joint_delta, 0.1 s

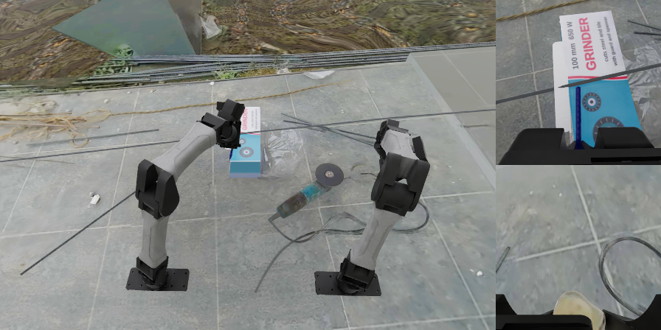R joints -19 118 93 -54 39 74, 373 -516 62, -8 -64 -77, -99 13 0, 60. L joints -31 118 112 -50 -14 -19, 442 78 144, 59 -6 -80, -11 -99 0, 6. Camera -198 -22 946, 57 4 -82, 3 -100 -3

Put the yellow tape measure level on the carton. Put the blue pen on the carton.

R500500500500500500485 L483519508484459412494
